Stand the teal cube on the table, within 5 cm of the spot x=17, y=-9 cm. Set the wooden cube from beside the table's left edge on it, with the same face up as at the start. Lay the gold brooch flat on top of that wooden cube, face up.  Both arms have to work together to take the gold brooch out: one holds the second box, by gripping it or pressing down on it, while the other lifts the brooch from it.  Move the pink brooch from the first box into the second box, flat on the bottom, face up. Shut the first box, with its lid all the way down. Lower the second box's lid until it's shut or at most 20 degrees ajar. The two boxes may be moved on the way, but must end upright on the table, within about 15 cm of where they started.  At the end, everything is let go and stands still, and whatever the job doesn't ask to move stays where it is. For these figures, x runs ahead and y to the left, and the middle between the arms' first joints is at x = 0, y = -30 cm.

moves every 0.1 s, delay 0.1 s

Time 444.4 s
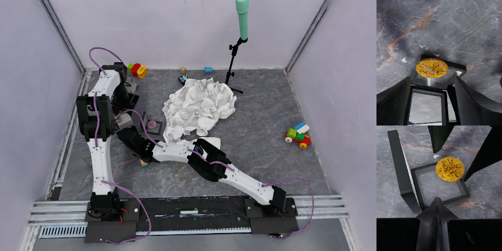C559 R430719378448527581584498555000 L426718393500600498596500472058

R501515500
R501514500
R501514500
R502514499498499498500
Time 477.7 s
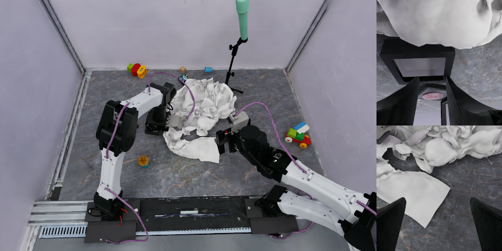C559 R538685352461544581590498544086 L459720379487599497487495401035

L516503507503501488500
L516503506502501488500
L516503507502501488500
L516503507502501488500
L516503506502501489500
L516503506502501489500
L512496505502500492500
L507489503501500495500
L502479501501499498500
L498469500501498501500
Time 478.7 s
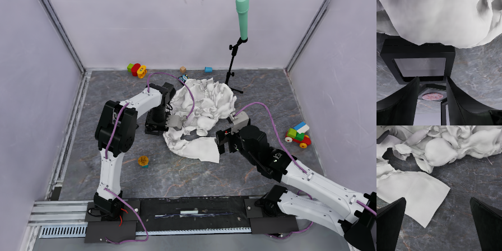C559 R538685352461544581590498544086 L459720379488599497487496401035

L492454499501494501500
L487443497501491502500
L476444494501480504500
L464449490501471506500
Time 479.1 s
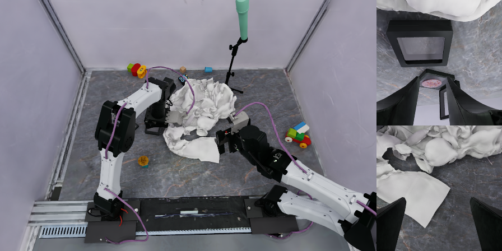C559 R538685352461544581590498544086 L459712380486599495490494401035

L451461485500460509500
L444470482499453511500
L442479481500448512500
L442486481500446513500
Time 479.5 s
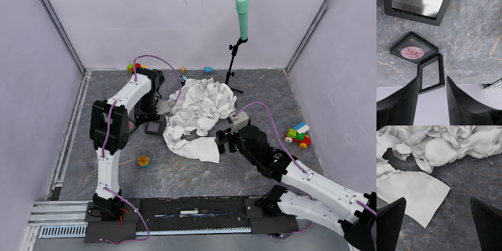C559 R538685352461544581590498544086 L445703377481597488525492403035

L446497482499450513500
L449505483499454512500
L459511487499465510500
L467514489500474507500
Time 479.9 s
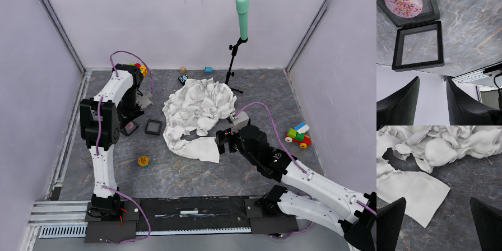C559 R538685352461544581590498544086 L428702371479595476567496425035

L481511492500485505500
L491507498501491503500
L497504503503495502500
L499502504503497501500
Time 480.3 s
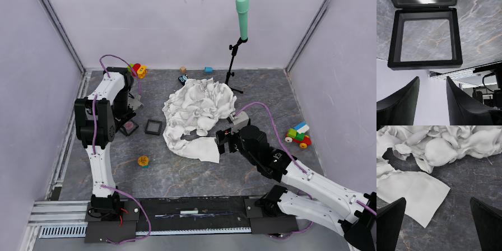C559 R538685352461544581590498544086 L421705368479593470577497437035

L498502504503497501500
L498502504503498501500
L498502503503498501500
L498501502
